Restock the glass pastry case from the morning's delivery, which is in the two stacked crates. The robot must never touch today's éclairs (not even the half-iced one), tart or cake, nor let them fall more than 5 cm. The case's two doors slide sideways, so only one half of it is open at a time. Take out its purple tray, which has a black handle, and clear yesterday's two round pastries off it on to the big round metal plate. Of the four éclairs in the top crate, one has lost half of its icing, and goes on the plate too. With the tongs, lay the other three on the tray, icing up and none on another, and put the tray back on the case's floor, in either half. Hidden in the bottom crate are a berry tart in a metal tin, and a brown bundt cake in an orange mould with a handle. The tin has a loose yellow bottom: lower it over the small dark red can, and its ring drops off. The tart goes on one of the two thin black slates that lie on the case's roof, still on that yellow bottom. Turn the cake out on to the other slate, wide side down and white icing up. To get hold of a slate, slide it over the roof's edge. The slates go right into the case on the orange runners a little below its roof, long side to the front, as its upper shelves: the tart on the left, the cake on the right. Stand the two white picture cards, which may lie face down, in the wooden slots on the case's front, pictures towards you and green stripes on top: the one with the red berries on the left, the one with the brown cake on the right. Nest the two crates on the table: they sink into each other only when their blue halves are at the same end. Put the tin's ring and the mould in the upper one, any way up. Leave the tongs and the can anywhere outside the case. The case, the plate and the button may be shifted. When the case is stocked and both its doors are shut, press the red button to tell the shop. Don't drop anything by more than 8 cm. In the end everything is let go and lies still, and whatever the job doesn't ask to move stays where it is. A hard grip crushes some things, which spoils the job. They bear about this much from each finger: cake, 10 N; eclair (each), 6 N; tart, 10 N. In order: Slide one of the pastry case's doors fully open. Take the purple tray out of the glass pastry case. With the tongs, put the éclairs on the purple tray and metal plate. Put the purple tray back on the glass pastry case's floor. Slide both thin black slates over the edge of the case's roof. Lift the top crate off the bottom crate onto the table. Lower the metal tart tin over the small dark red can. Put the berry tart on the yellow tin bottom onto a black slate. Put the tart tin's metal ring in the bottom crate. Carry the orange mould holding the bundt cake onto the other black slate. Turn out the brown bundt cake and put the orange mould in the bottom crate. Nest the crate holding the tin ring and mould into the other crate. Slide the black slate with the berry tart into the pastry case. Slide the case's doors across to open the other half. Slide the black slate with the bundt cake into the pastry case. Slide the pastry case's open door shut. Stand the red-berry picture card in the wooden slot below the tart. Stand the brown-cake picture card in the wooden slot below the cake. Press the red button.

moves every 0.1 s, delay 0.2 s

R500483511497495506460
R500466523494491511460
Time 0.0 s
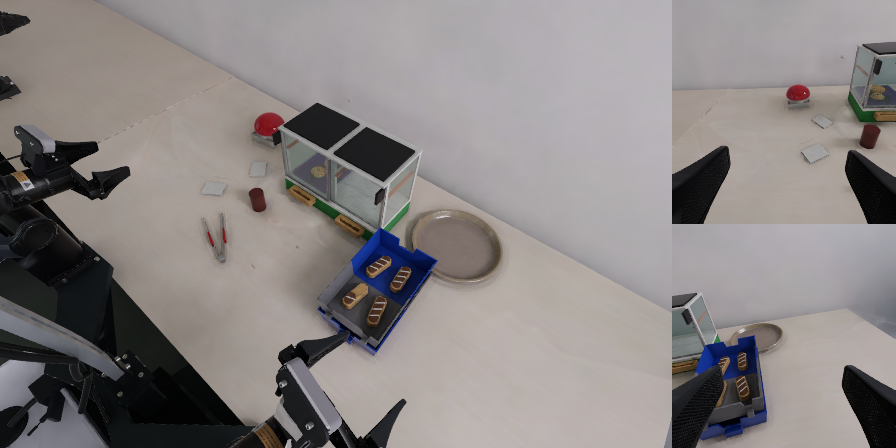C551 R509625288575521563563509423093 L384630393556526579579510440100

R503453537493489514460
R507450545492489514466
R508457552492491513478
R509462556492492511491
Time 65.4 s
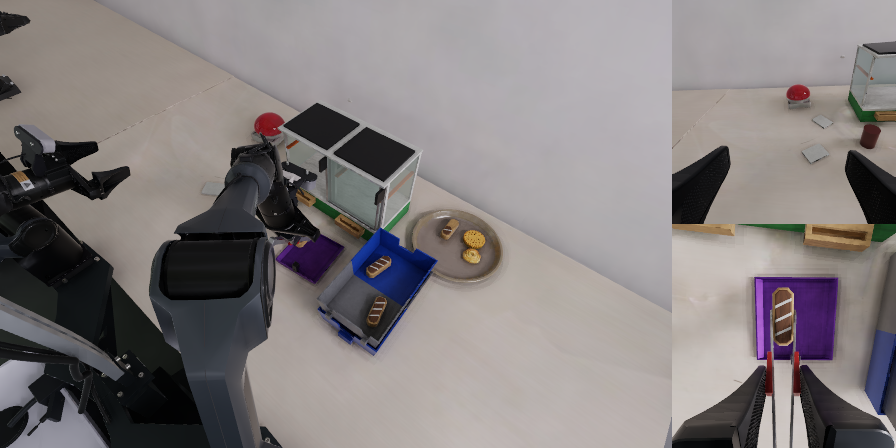C551 R473654361510598514583499444027 L384630393556526579579510440100

R496503508
R497501507
R498499506
R500498506503500499500
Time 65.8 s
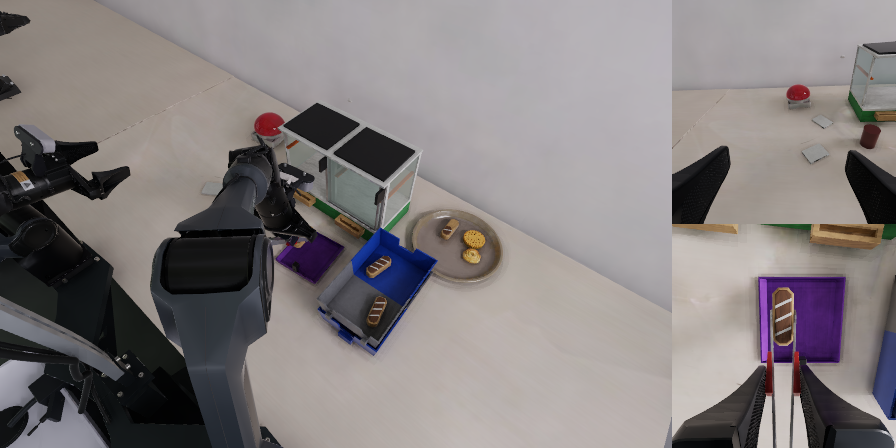C551 R472656362510598514583500444027 L384630393556526579579510440100

R500497505503500499500
R500498504
R501499503
R501499501
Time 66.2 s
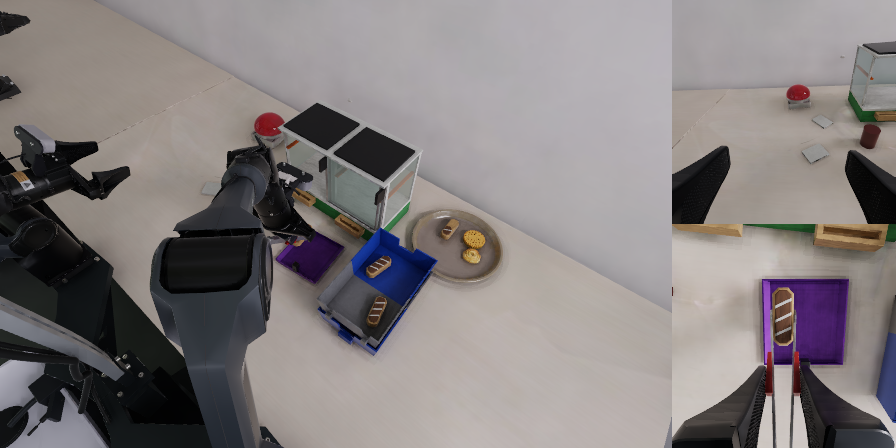C551 R472655363510598516583500444027 L384630393556526579579510440100

hold
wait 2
R500506500
R500511500
R501513500
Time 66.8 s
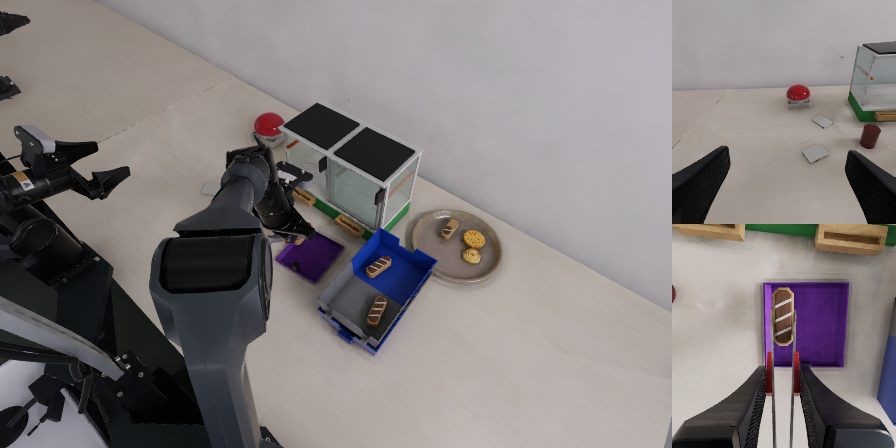C551 R472655364511598517583501444027 L384630393556526579579510440100

R501516498
R501516496
R501516496
R501513496
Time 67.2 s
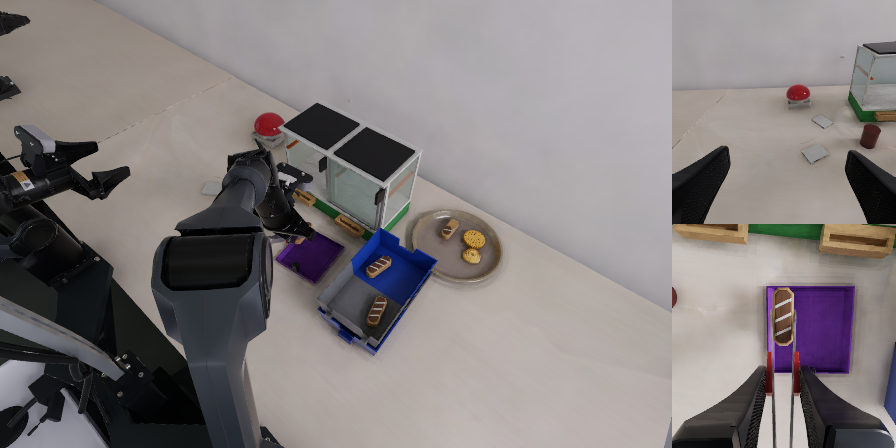C551 R472658365511598519583502444027 L384630393556526579579510440100

R501513496
R501513496
R501513496
R501510496
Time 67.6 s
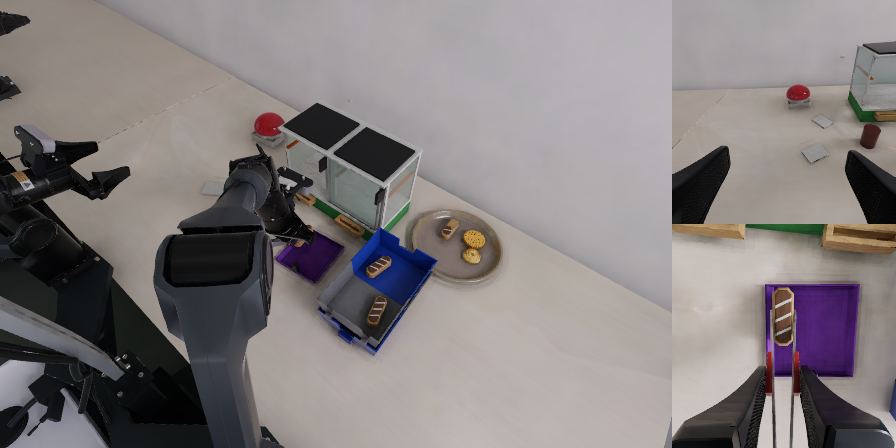C551 R472661365511598519583502444027 L384630393556526579579510440100

R501508495
R501506495
R501506495
R501505495
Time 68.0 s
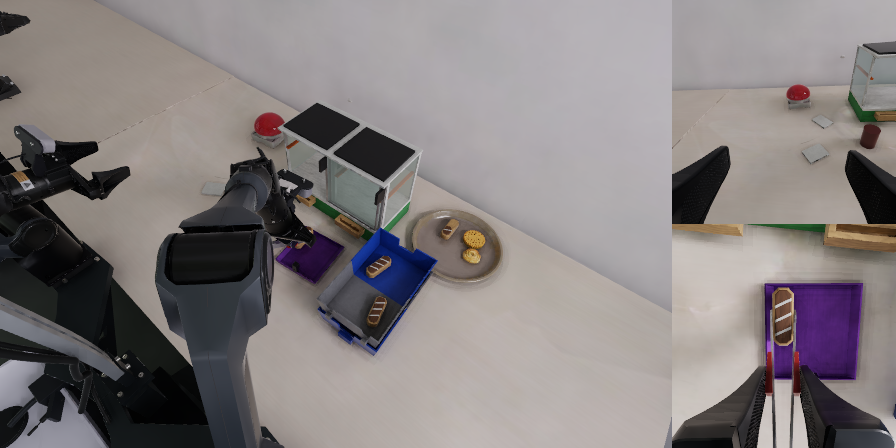C551 R472662365511598518583501444027 L384630393556526579579510440100

R501505495
R501505496
R501503498
R501502499
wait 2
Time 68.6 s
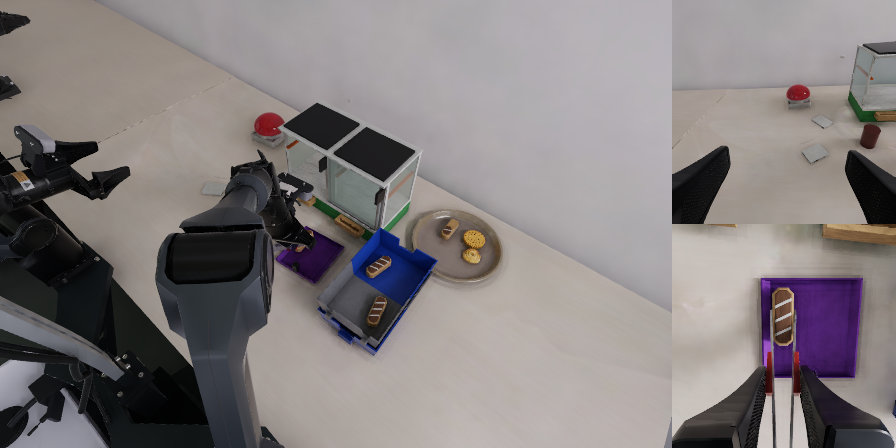C551 R472663364511598517583501444027 L384630393556526579579510440100

hold
R500500500499500499506
R500500500500500499506
hold
hold
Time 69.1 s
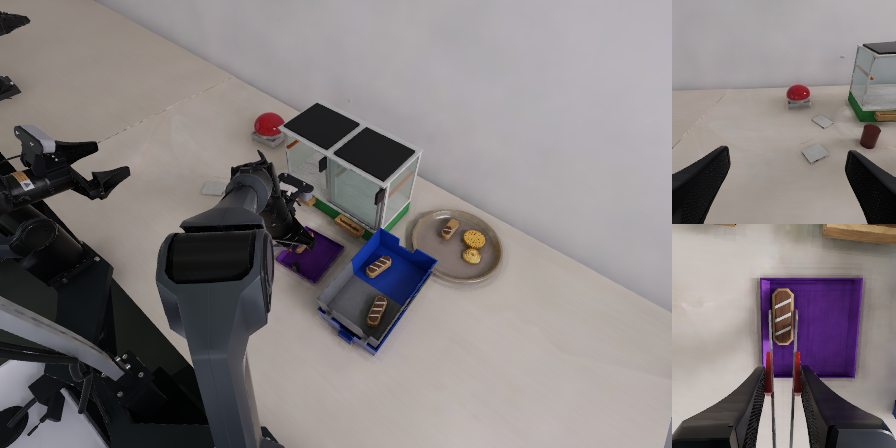C551 R472663364511598517583500444032 L384630393556526579579510440100

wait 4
R500485499
R501471499
R514457496500503500500
R526448494501505500500
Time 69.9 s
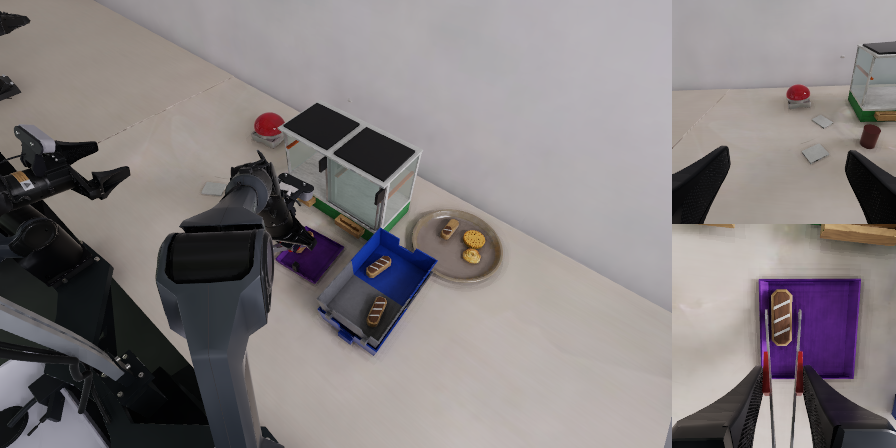C551 R473661364512598517583500444032 L384630393556526579579510440100

R539449488501508501500
R548453482501510501500
R547465479501509501500
R542474478500508501500
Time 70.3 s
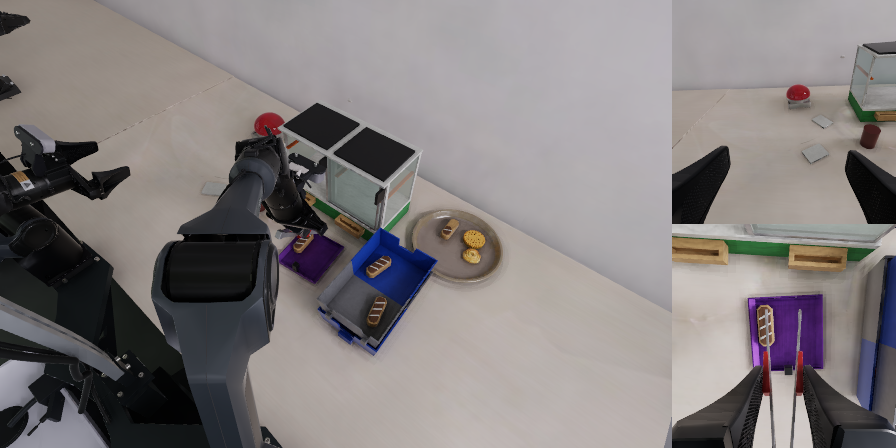C551 R483646361514598517578500438032 L384630393556526579579510440100

R537481479499507501500
R535490476498508502500
R532496475498508502500
R527499477498507503500
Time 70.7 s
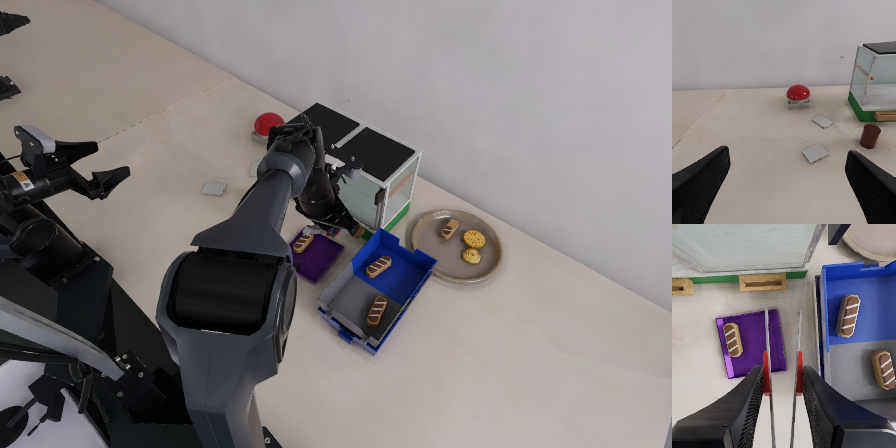C551 R498639354516598515571500429032 L384630393556526579579510440100

R521501481498506503500
R516502484498505503500
R512502486498504502500
R510502488498503502500
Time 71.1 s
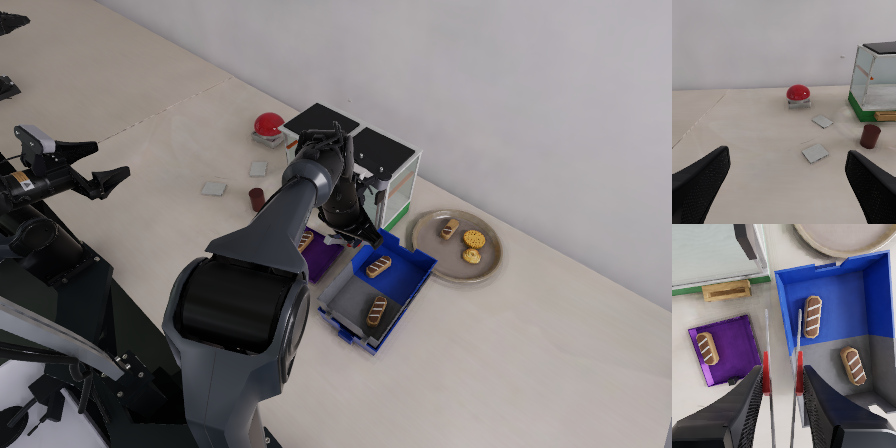C551 R505639350516598513566499425032 L384630393556526579579510440100

R507501490499502502500
R506501491499502502500
R505501491499502502500
R505501492500503502500
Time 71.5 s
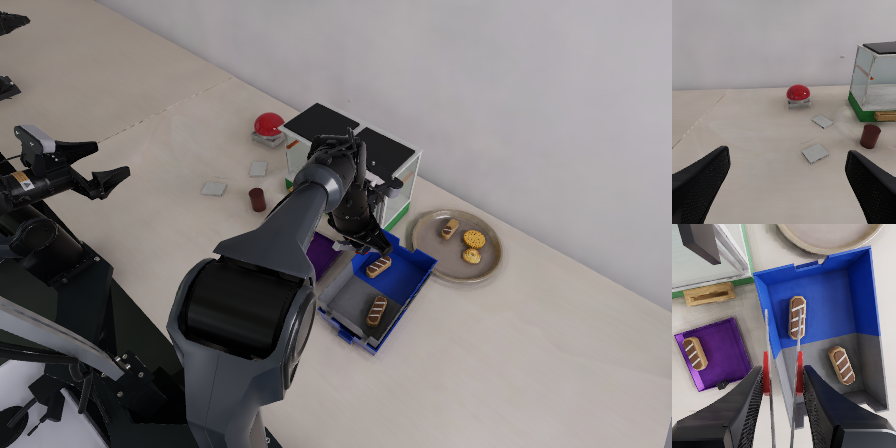C551 R508640347515598511563499422032 L384630393556526579579510440100

R505501492500503502500
R504501493500502502500
R502500496
R501499498
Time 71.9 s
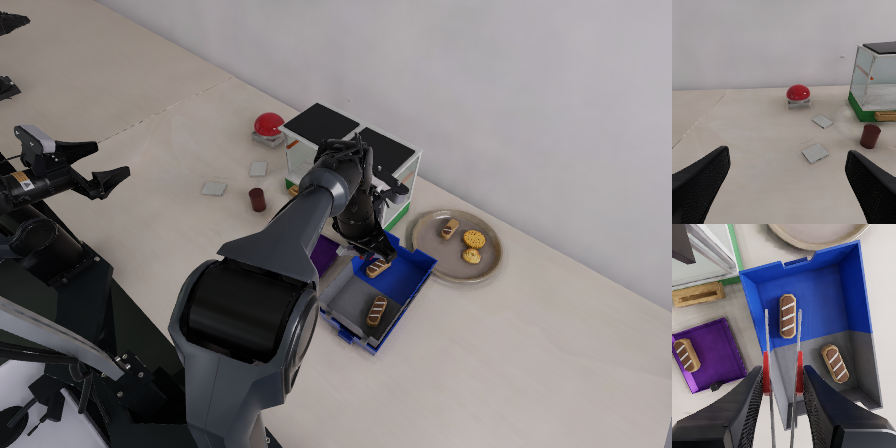C551 R510641345515598509561498421032 L384630393556526579579510440100

R500498499
R500498499
R500498499
R500498499
hold
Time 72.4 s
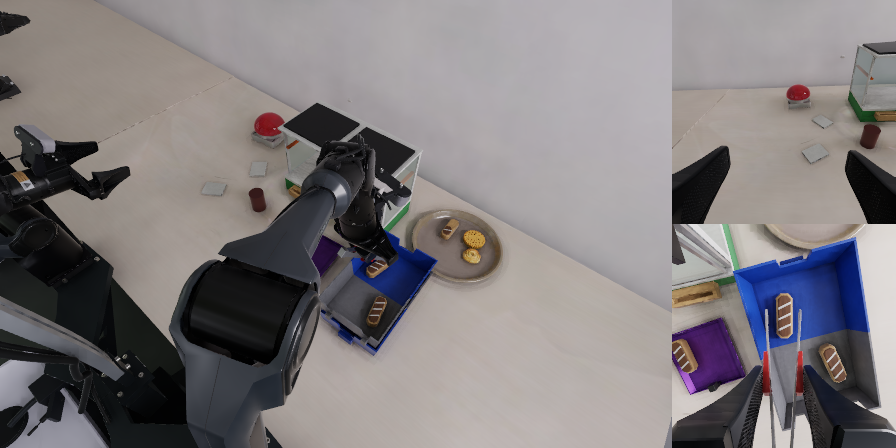C551 R510641344514599509561499421032 L384630393556526579579510440100

hold
hold
hold
hold
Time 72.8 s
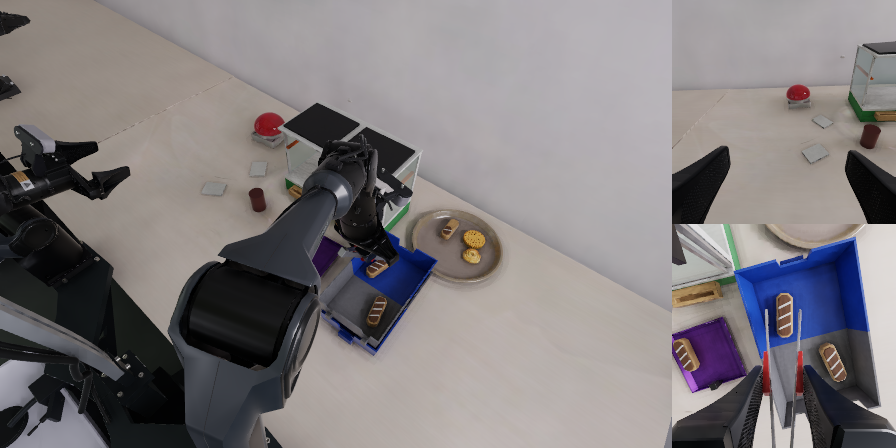C551 R510641344514599510561500421032 L384630393556526579579510440100

R500509499
R500517499
R501519499500499500500
R501517501
R502516501
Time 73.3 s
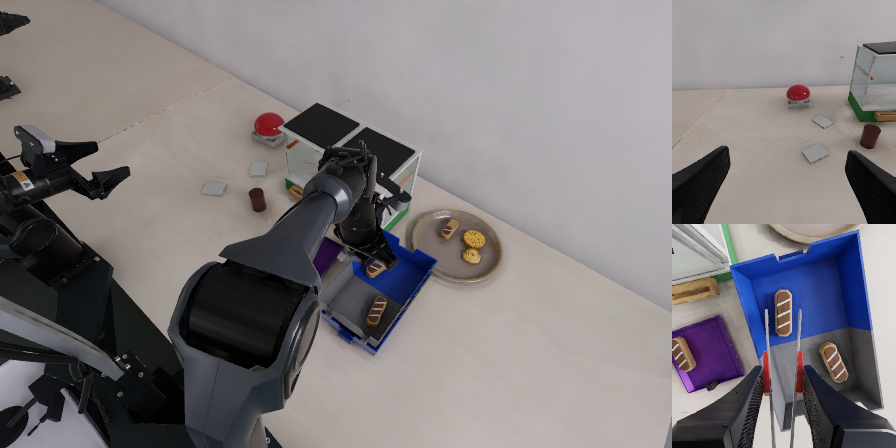C551 R510645343513599510561500421032 L384630393556526579579510440100

R501516501
R501514501
R501513502
R501512502
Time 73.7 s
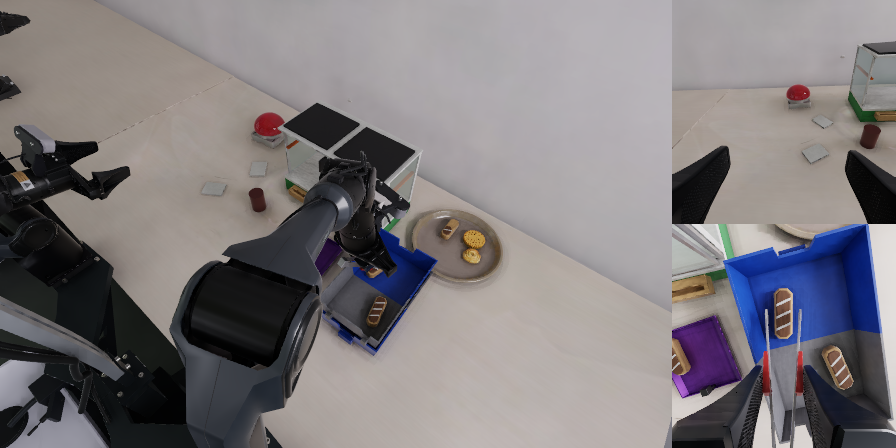C551 R510648343513599511562500421032 L384630393556526579579510440100

R501513501
R501514501
R501511501
R501508501
